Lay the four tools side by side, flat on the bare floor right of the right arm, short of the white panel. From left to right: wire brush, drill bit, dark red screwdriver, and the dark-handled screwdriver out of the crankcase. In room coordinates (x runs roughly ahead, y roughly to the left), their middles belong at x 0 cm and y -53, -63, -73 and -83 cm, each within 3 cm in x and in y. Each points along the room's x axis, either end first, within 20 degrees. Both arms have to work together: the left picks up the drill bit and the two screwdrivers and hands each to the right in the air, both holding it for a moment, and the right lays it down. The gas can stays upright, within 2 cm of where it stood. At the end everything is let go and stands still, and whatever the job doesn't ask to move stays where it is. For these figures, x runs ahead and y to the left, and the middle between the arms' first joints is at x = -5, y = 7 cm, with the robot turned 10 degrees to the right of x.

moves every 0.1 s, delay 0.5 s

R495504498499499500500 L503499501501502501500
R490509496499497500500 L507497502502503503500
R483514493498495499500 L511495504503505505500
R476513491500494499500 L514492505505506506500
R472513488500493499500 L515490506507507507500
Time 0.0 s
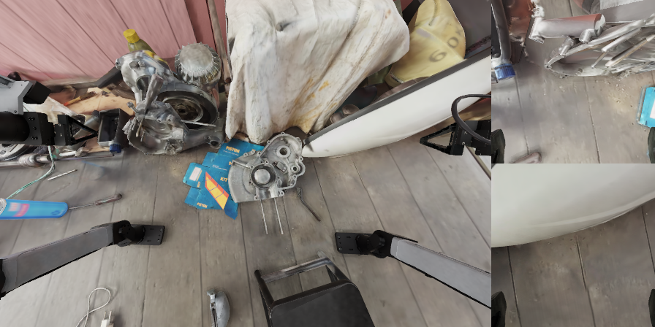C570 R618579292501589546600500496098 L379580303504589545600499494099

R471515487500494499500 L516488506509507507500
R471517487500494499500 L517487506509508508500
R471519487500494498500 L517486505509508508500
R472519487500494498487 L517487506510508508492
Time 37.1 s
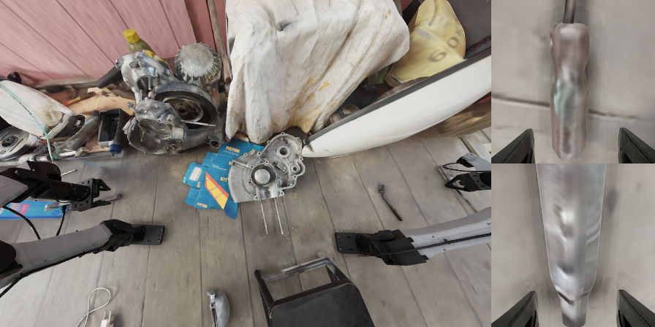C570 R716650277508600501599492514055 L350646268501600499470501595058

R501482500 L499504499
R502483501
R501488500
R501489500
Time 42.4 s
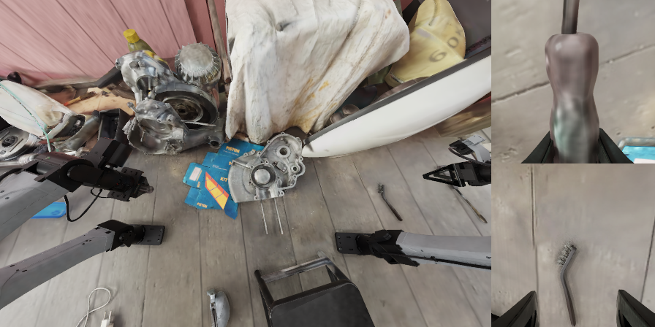C570 R649616279472594517595525519055 L398631274496600501526500597027

R450484498505501507500 L530484506511507500490
R451484497505501507500 L531484507512507499490
R451485497504501507500 L532484508513507498490
R451486497503500508500 L533483507513507498490
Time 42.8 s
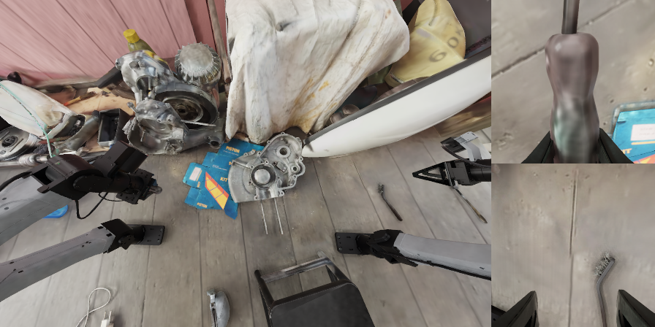C570 R635612280466592520593529521055 L408628273495600508538495592027

R451487496503501508500 L533483506513508498490
R451487495503501508500 L533483506513508497490
R451487495503501509500 L533483506513508497490
R453487496503501509500 L533482506513508496490
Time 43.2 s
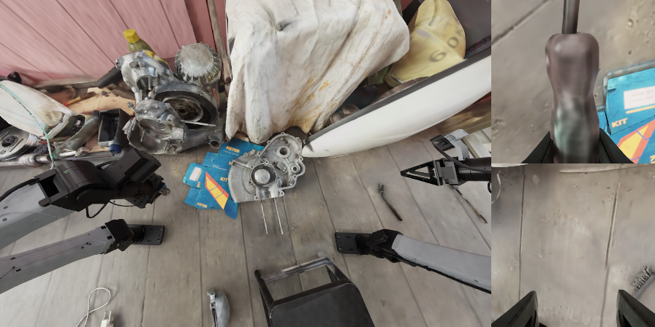C570 R621608280461589522591534524055 L418626272497599515550488586027

R453488495502501509500 L534482505513509496490
R453488494501501509500 L535481504513509495490
R453488493501501509500 L535481504513510495490
R454489492500501509500 L535481503513510494490
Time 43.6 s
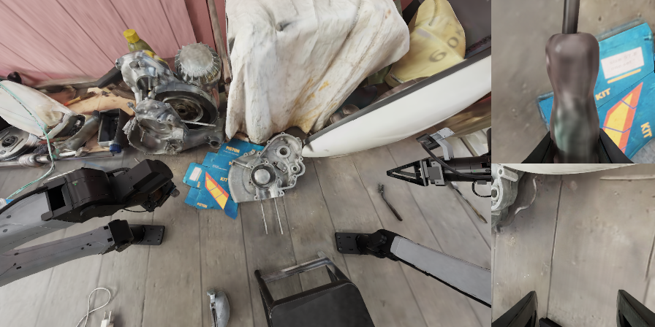C570 R606605280455586522588539527055 L428623271502597524560480577027

R454490491499501509500 L535481503513510494490
R455490490498501509500 L535481502513511494490
R455490490498501510500 L535480502513512494490
R456490489498502510500 L535479501512512494490
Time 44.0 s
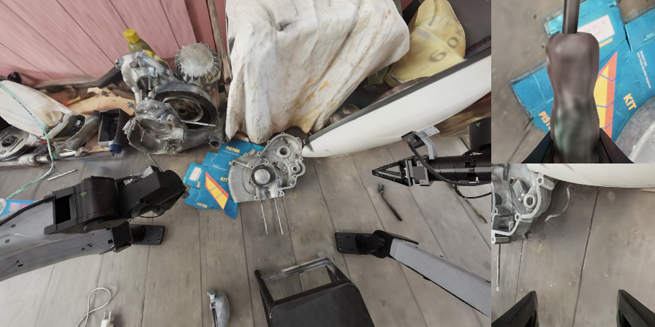C570 R592602280449583523585544530055 L438621270509594532568471567027

R457491488497501509500 L536479501512513494490
R457491487496501509500 L536479501512513494490
R458492488496501508500 L536479500512513494490
R460493488496502508500 L536479499512513494490
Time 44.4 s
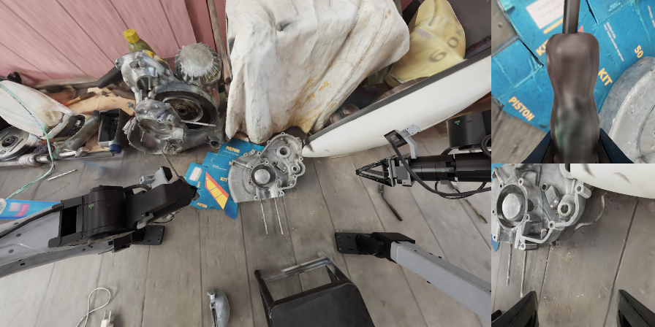C570 R577599279443579522580549534055 L449619269519591538574461556027

R461494489496502507500 L536479498512513493490
R462495489496502506500 L536479498512513493490
R463497490495502506500 L536478498511514492490
R463499491495502505500 L536479497511514493490
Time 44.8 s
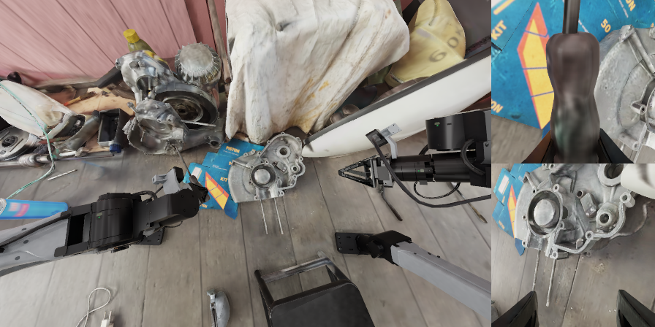C570 R562596278436574520575556536055 L459617268530586542578453542027

R463501492495502505500 L536479496510514492490
R463501492495501505500 L537479493509515492490
R463501493495501505500 L537479492509515492490
R463500493495501504500 L538479491508516492490
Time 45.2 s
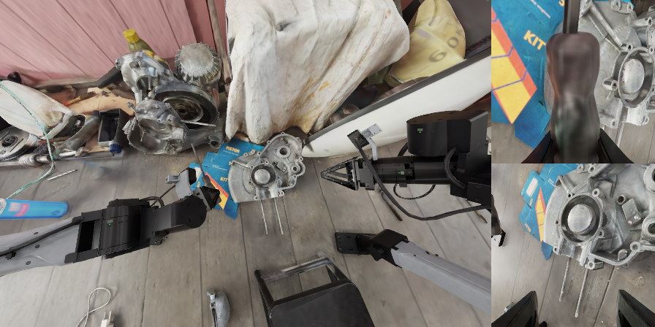C570 R548593276429568517568562538055 L470614266542580543579444527027

R462498493496501505500 L538479491508516491490
R463494494498501506500 L537478491507516491490
R474491497499502505500 L528480491506512493490
R478490498500502504500 L526481491505511494490
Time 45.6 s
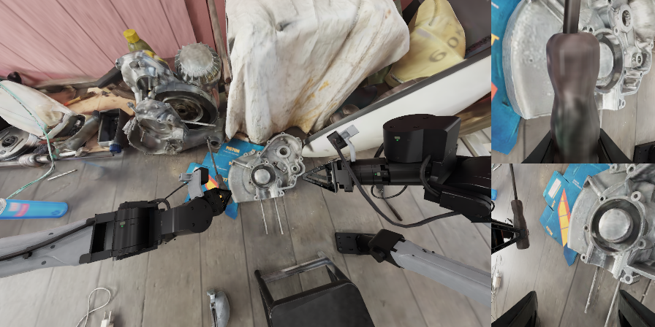C570 R534591274424563513563568538055 L480612265553573543577437512027

R478487500501502505500 L526480492505510493490
R477486499502501505500 L526479492504510492490
R480488499502501505500 L523480492504509493490
R487488500502501504500 L518481493503507494490
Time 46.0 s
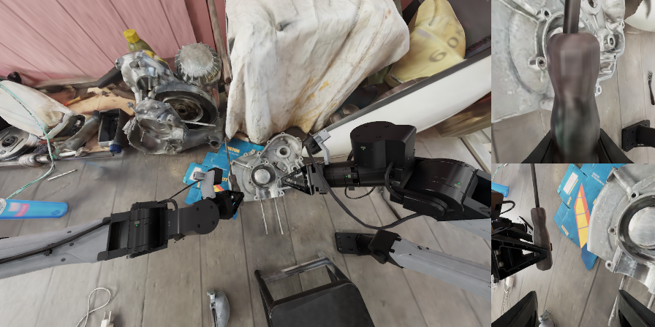C570 R521594272421560508559573535055 L489610264564566539573431497027

R489489500502501503500 L517480494503506494490
R490489500503501503500 L517480495503505494490
R488490500503501504500 L517479495503505493490
R489490501503501504500 L517480495503505493490
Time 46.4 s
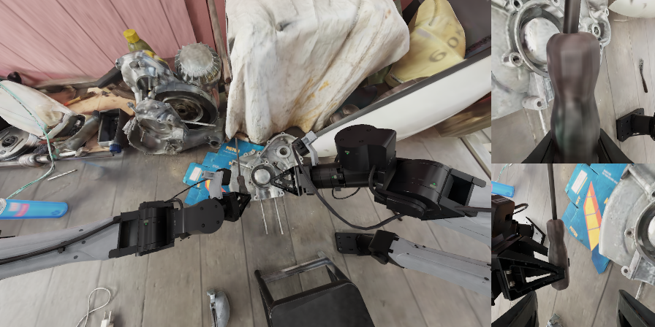C570 R514594271419559507557575534055 L495610263569563535570429489027

R489492501503501503500 L517480495502505494490
R489492500503501503500 L516482495502505494490
R491491500503501503500 L515481496502504494490
R494489500503501503500 L512481497502503494490
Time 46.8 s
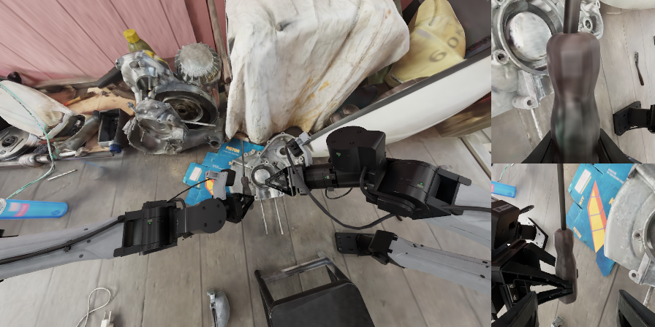C570 R511594271419558506557575533055 L497609262572561533568428485027

R496488500503501503500 L511482497502502495490
R496487500504500503500 L510482498502502495490
R496487500504500503500 L510482498502502495490
R497489500503500502500 L510482498502502495490
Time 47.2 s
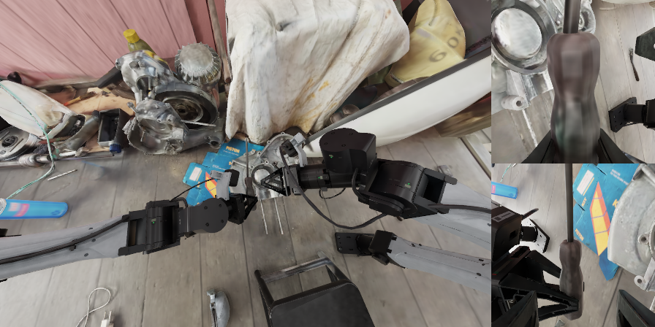C570 R508595271418558506556576533055 L499609261574560531566427483027

R499492500 L508484498501501496490
R500494500 L505491498
R500496500 L502496498
R500496500
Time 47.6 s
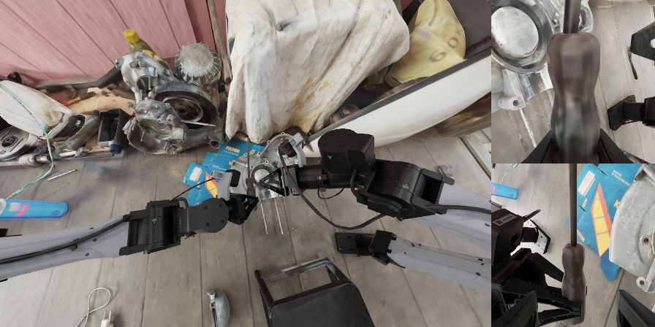C570 R508595271418557507556576533055 L500608261575559530565427482027

R501497499
R501498499
hold
hold
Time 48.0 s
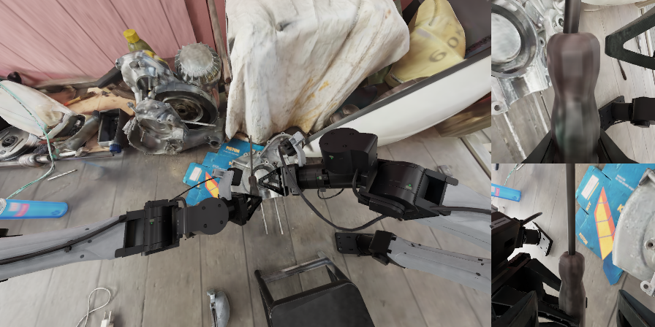C570 R507593272418556508555576534055 L502604261577556530562424480027

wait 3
R498501500
R495504501
R490507502
R487510504499501500500
R485515505
R485520506498502498500
R488519506498502497500
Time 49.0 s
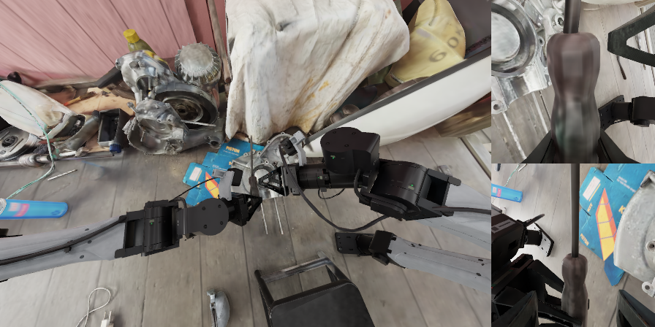C570 R507593272417556508555576535055 L502604260577556530562424480027

R490518505498502497500
R490517505498502497500
R489516505498501498500
R490515505498501498500
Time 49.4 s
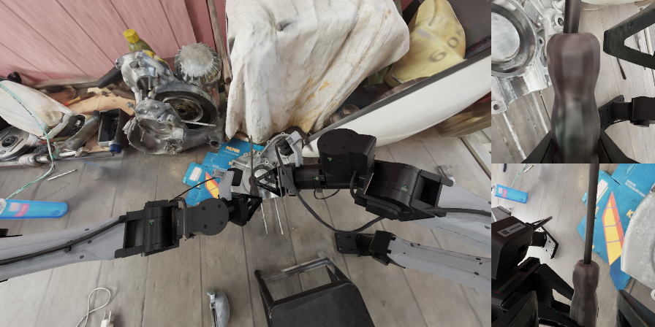C570 R503592272416553509552577536055 L502604260577556530562424480027

R491515505498501498500
R490515504498501498500
R492514504498501498480
R494514504498501498480
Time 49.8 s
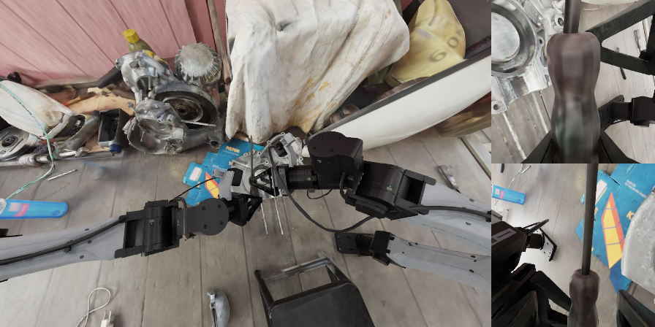C570 R501594272416554509553577536055 L502604260577556530562424480027

R495512504498501498490
R496512504498501498500
R496512504
R496512504
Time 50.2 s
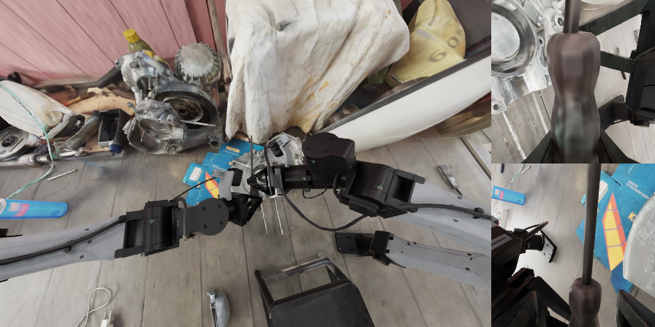C570 R499596272416554509553577536050 L502604260577556530562424480027

R497510503499501498465
R499505502499501499465
R499502501500500499478
R499502501500500499478
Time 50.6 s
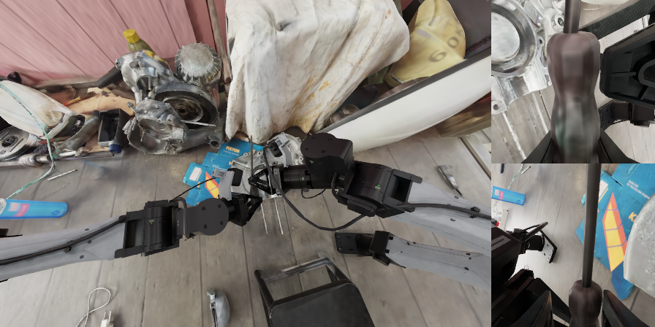C570 R499596273416554509553577535035 L502604260577556530562424480027

R499502501500500499478
hold
hold
hold
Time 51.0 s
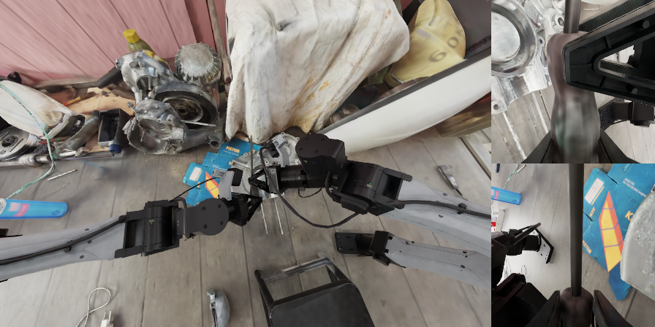C570 R498598273417555509554577534023 L502604260577556530562424480027

hold
L501500500501501500534
L501500500501501500534
L501500500501501500526
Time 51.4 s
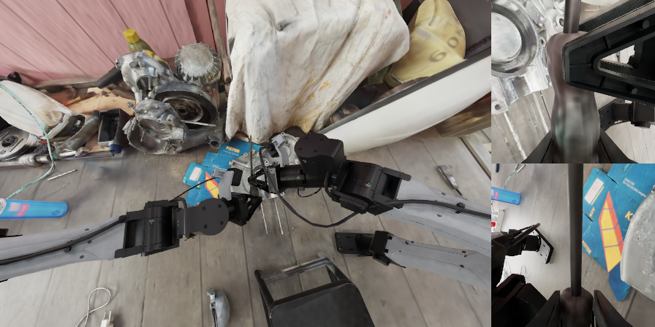C570 R498599273417555508555577534023 L502604261577556530563424481027

R501496498 L500502500
R501494497 L499503500
R501494497 L499503500
R501494497 L499503500
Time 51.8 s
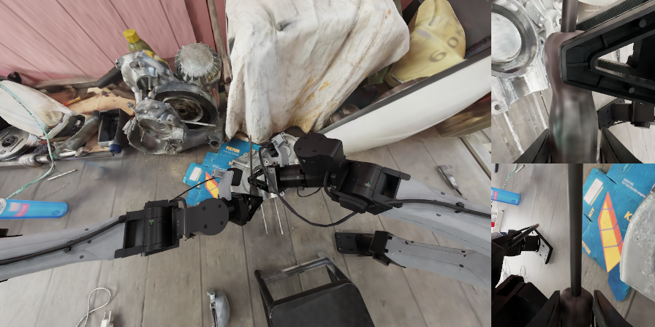C570 R498599274418556509555576534023 L502604261577556530562424481046

R501494497 L493500498
R501494497 L487496496
R507494498 L477491494499498502500
R514494500 L466487493499496502500
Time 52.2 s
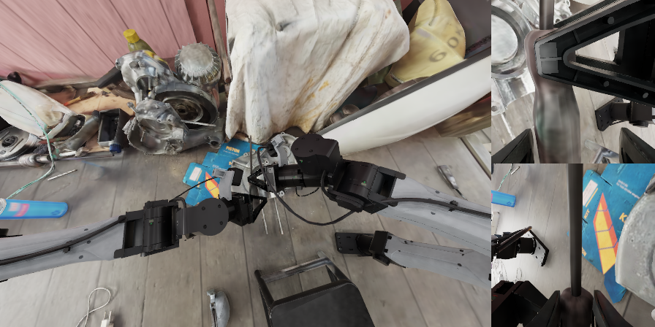C570 R498600274418557510557575533023 L503603261578555530562424480060

R525496501502499502490 L458489499499492503500
R533501502 L453496507499487505500
R541507503504497499490 L451505513498483508500
R543508502506494498490 L451508517497481508500
R544509499508492498490 L451509519497480508500
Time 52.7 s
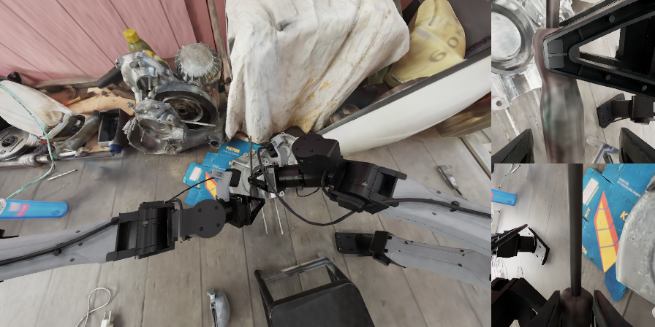C570 R498599274418557509556576534023 L500601259577556529563425479060

R543507497510490499490 L450509520497479507500
R543508495511489499490 L450510523497478507500
R542508495511488499490 L449511524497477508500
R542509494511488500490 L449511524497477508500
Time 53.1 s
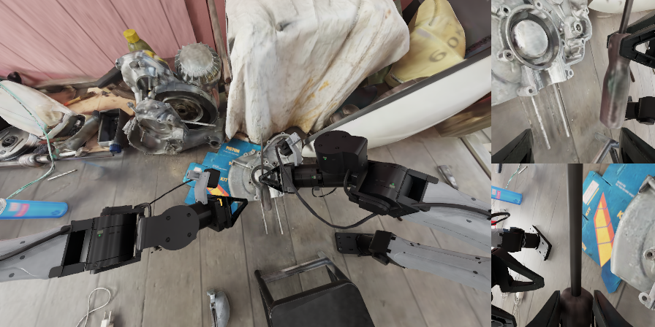C570 R507596274417554509554576537023 L487598259571561535569429485060

R541509494512488500490 L450511523497478507500
R541510493511488500490 L450509522497478506500
R540510493511488501490 L449510521497478507500
R539510493511489501490 L449511520496478507500
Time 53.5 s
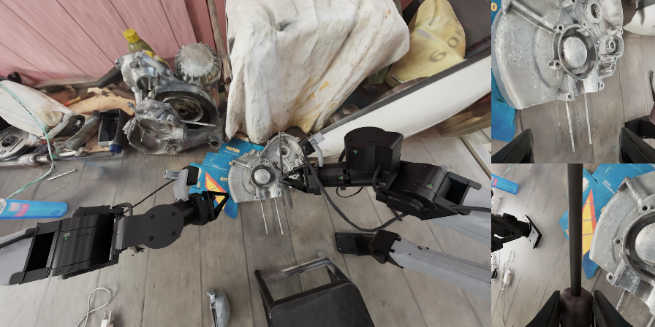C570 R521596273417555508551571547023 L474600263559569543577436499060

R538510493511489501490 L449511519496479507500
R538510493511490501490 L449510518496479507500
R538511494511491501490 L449510517496479507500
R537512495511492501490 L450511516496480507495
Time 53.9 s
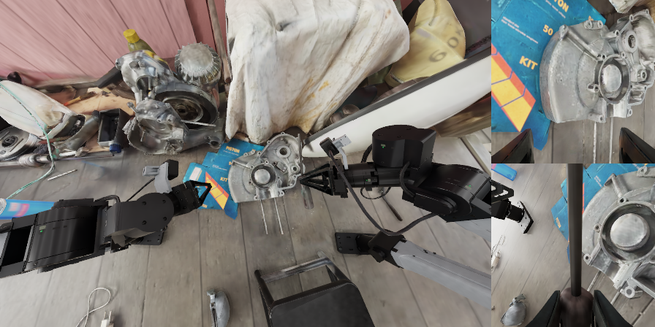C570 R535596272417555507548565559023 L460602269543576549581443516060

R536512496511492501490 L450511515496480506495
R536513497511493501490 L449511513496481506494
R536512498511494501490 L448513510495482507500
R535513501511496500490 L449514508494483507500
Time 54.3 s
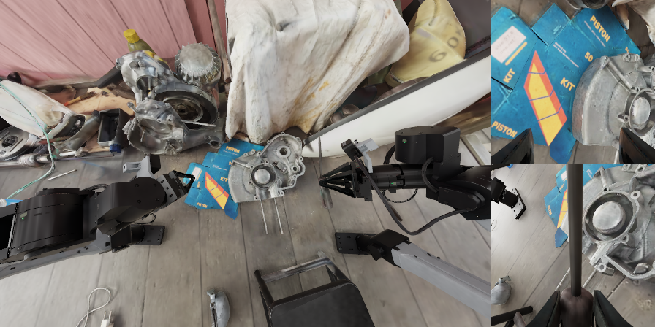C570 R549597271417555507545559567023 L446604274527581551581452534060

R535514503510497499490 L450514507493483506500
R535514504509499498490 L451514506493484506500
R536515504508500497490 L451515504493486506500
R537516504507502495490 L451515502492487506494
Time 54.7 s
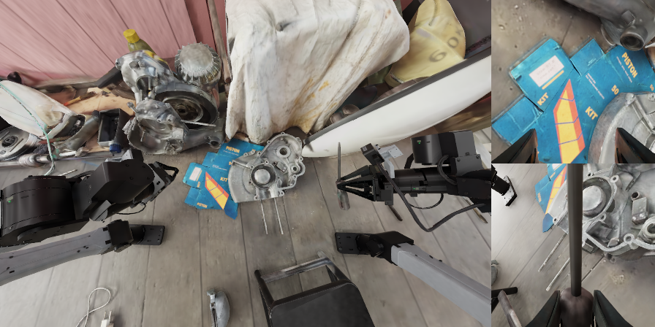C570 R563600269418557508545554571023 L433606280513585551575458551053

R538518503506503494490 L451515500492488506494
R538520502504504493490 L452515500492489505494
R538521501501504493490 L452515498492489505500
R538522499499505493490 L453515497492490504500
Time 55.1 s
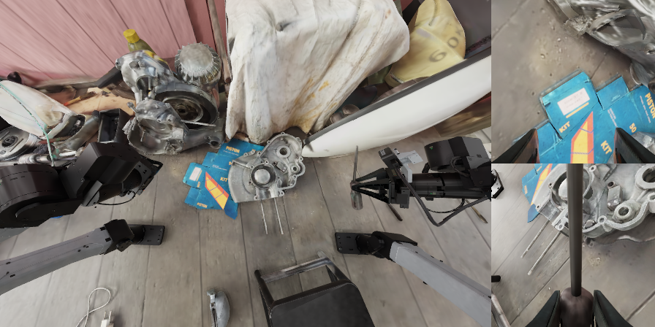C570 R575603269420559514548548573023 L418608285499588548565464567053

R539522497497505493490 L454515496492491504500
R539521496496506493490 L455515496492491503500
R538520496496507493490 L456515496493492503500
R539519496495507492490 L457516497493492502494
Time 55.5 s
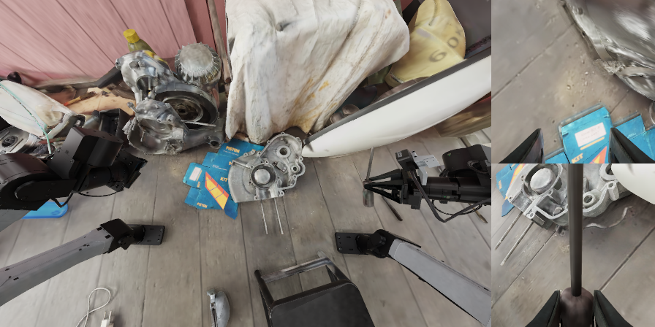C570 R587607271426563523556539573023 L404610289489590542555470578045

R540518497495507492490 L457517496492492502494
R541519497495508492490 L458517496492492501494
R541519496494508492490 L459517496492492501500
R541519495493508493490 L459515496493492500500
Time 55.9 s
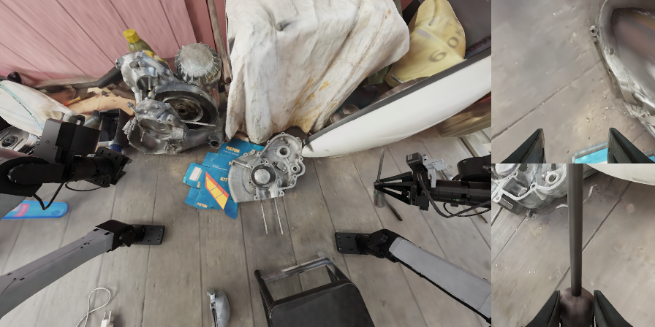C570 R600612271434569529566534567023 L388612290482592535543476587044

R541518495493508493490 L459514497494492500500
R541519494492508493490 L459512498495492500500
R541518494492508493490 L459509500496492500500
R541518493491508494490 L459507501496492500500
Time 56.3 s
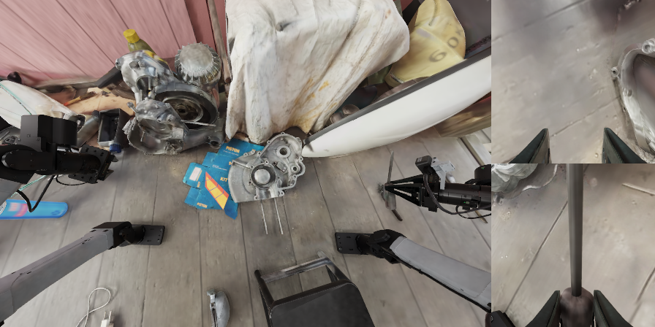C570 R612616270444576533575529560023 L374615292477593528532480593037

R541518492491508494490 L458505503497492500500
R541519491490508494490 L458505502497492500500
R541519491490508494490 L458505502497491499500
R541519490489509495490 L458505502498491499500
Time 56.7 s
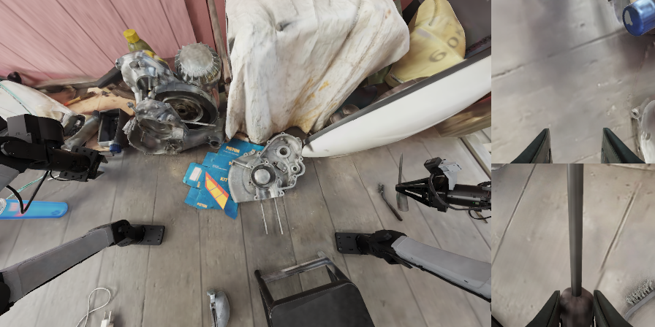C570 R625620270455583533582524551023 L360620292475595519521486597036

R541519490489509495490 L458506503498490499500
R541519489489509495490 L458506502498490499500
R541519489489509495490 L458506502498490499500
R541519488489509496490 L457506501498489499500
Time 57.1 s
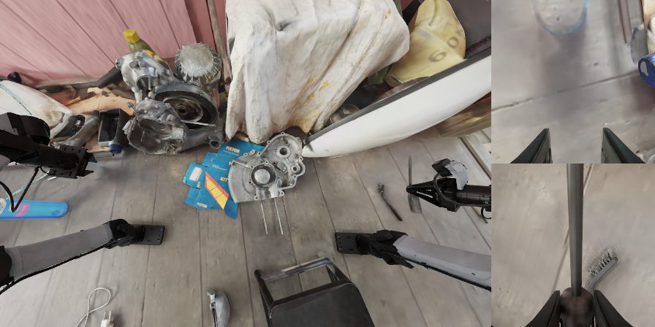C570 R638624269465588531588519544023 L346623293474596513511490599036

R541519488488509496490 L457507501498489499500
R541520487488509496490 L457507500497489499500
R541520487488509495490 L459508498497489498500
R541521486488509495490 L459508497497489498500
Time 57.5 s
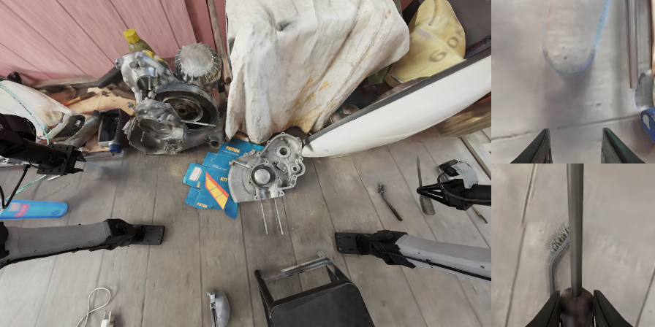C570 R651627268475593527592514537023 L332625295475596507500492600036

R541521486488509496490 L459509496497488497500
R541522485487508496490 L460509496497487497500
R541523485487508496490 L460510496497487497500
R540525484487508496490 L460511496497486497500
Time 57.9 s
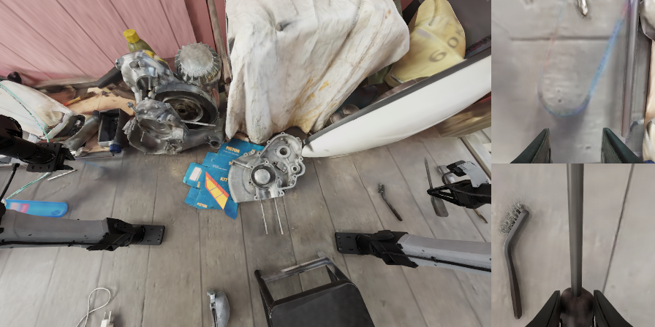C570 R664630268484596521595510530023 L317628298475597504490493599036

R538527484488508496490 L461511496497486497500
R526523484490507498490 L474509494498489498500
R519525485491506499490 L478510494498490499500
R515526486493505500490 L481509494498491499500
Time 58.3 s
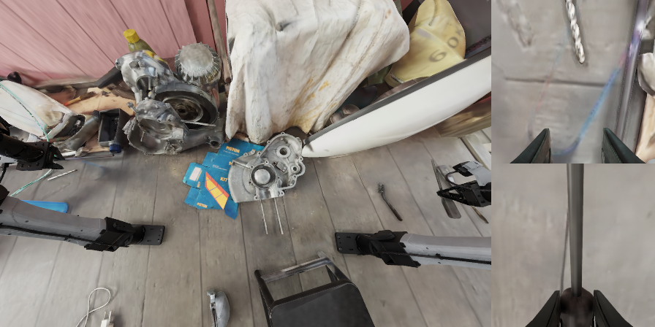C570 R677634267492599513597505524023 L303630300477597499480496598036

R515528487493505500490 L480511494498491499500
R511527487493504501490 L484513491497491498500
R508521487494504501490 L490509491497493498500
R506519488495504501490 L494509491498494499500
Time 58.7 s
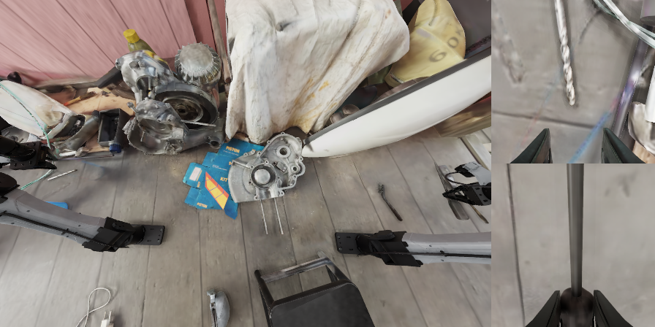C570 R688638265498600506598501519023 L292634301480598496471498596036

R504519489496503501490 L497509491498494499500
R503522488496503502490 L498511490498494498500
R500524487495503503490 L497514490498495498500
R498526486495503504490 L497516491498495499500
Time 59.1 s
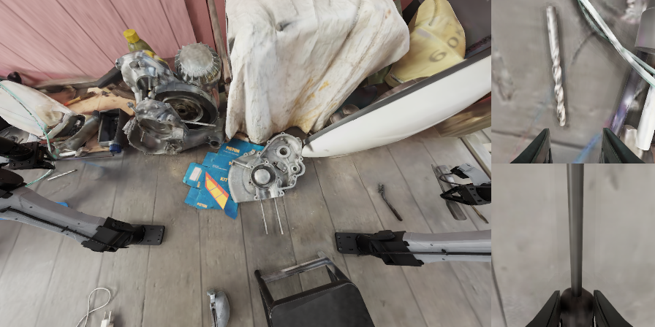C570 R691643265499600503598500517023 L286636301481598495467499594036

R496527486495503505490 L497516492498495499500
R494526485495503505490 L500516490497495498500
R493524484495503505490 L502516489496495497500
R493522484495503505490 L503514489497495497500
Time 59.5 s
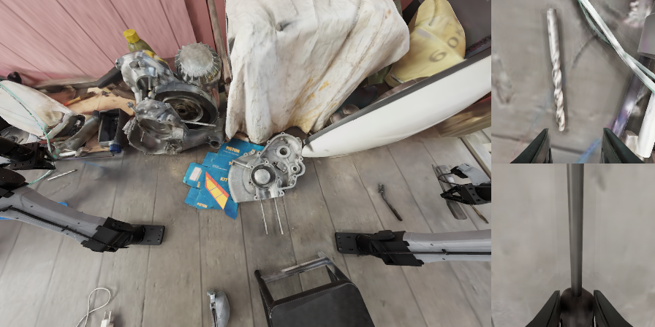C570 R693644266502600504599497517023 L285638301481598494466499594036

R493521484495503505490 L502513489497495497500
R493521485495503505490 L502511489497496497500
R493521485495503505490 L502511489497496497500
R494517487495503505490 L503510490497496498500
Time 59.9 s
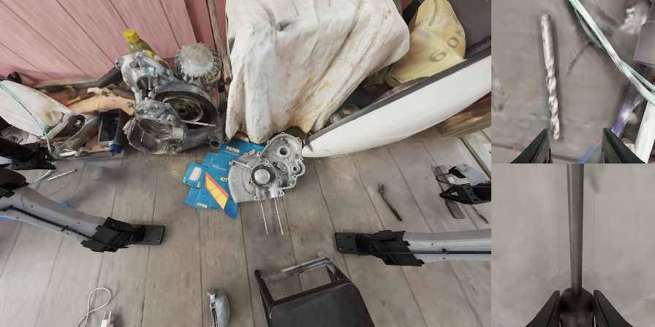C570 R694646266503600504598496517023 L284639302480598495465498594036

R496510492497502503490 L503507492497497498500
R498503497 L502504496
R498502498 L500500498
R498502498 L499499499
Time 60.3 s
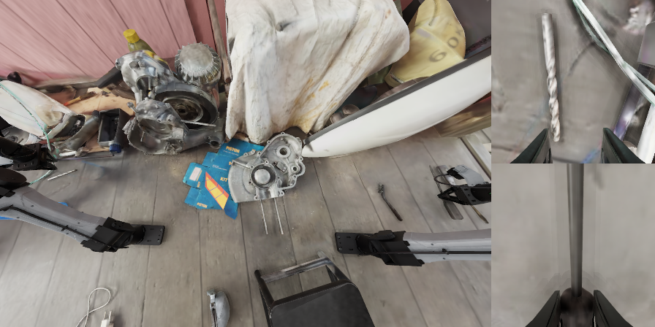C570 R694648265502600503599498516023 L284640301481598494464498593036

R499502498 L499498499
R499502499 L499498499
R499501499
hold
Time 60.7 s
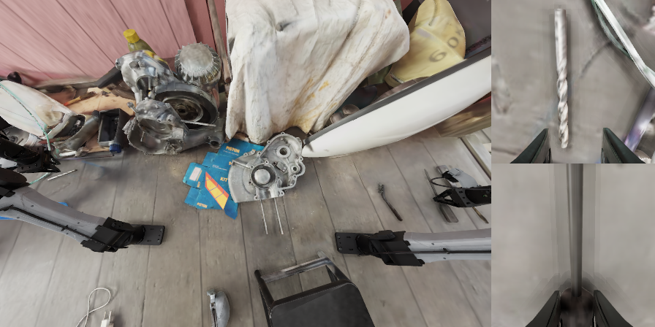C570 R693651263499600500599501514023 L284642300483598492461501592036

hold
hold
L499498501
L499498501
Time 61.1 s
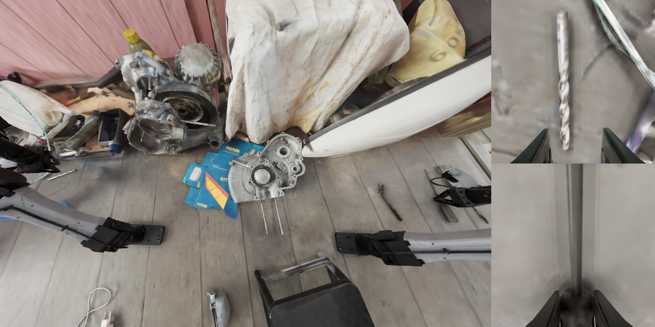C570 R693651263499600500599501514023 L284643299483598491461501592036

L499498501
L498498501
L499498501
L499499501
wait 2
R500501500500500500534 L500502500
R500501500500500500534 L501504499
R500500500500500500525 L503507497
R500496503 L504510496
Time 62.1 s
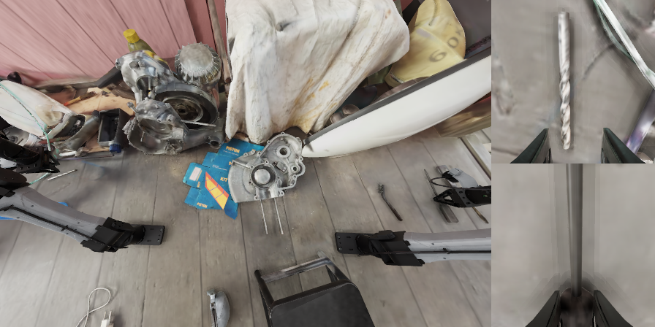C570 R693651263499600500599501514023 L284642299483598491461501592036

R501495504 L505509496
R501493504 L505507496
R501490504 L504507497501501500500
R501489503 L504506497
R502486503 L504502498
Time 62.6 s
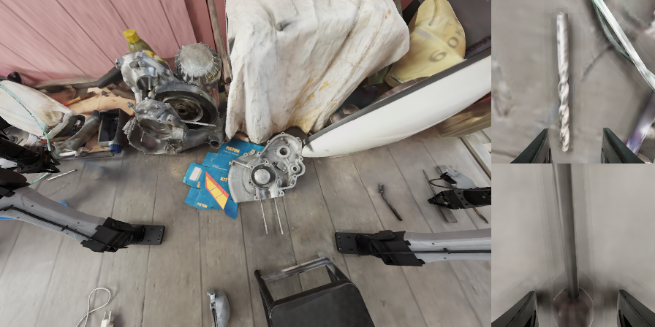C570 R693652261498600499599502513055 L284643299482598491461501592036

R503483503 L503500499
R504481504501499497500 L504502499
R506480505502499496500 L504501499
R509477506502499495500 L503500499
